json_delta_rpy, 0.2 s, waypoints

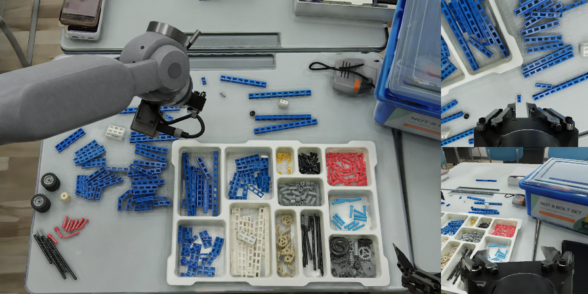R 302 -317 138, 79 22 -56, 26 -97 -2, 88. L 581 61 46, 26 -10 -96, 37 93 0, 17. Camera 111 2 997, 38 0 -93, 0 -100 0

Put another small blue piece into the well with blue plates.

{"left": {"position": {"x": 0.5, "y": -0.1, "z": -0.6}}}
